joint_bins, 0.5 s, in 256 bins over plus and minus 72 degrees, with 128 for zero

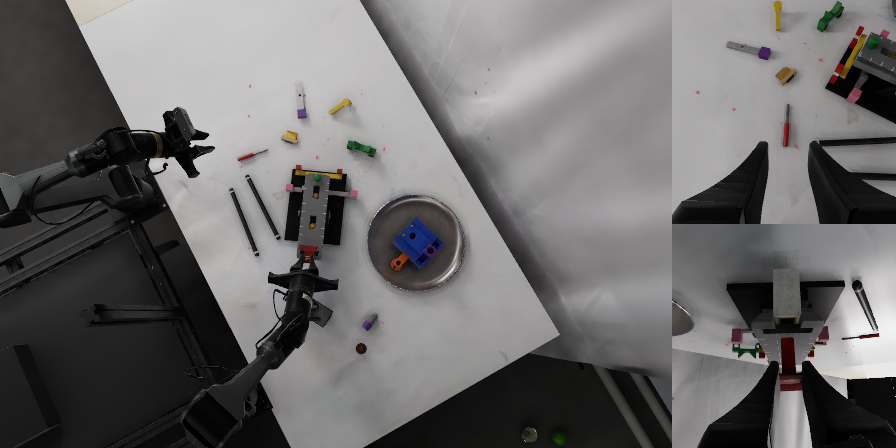R joints 21 90 -41 76 25 80, 308 -83 128, 43 59 -68, -82 57 -2, 16. L joints -1 47 -33 -5 40 5, 230 275 206, 67 -5 -74, -8 -100 0, 29. Camera 310 -223 1442, 8 14 -99, 88 -48 0

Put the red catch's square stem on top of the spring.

128 128 128 128 128 128 2 128 128 128 128 128 128 75
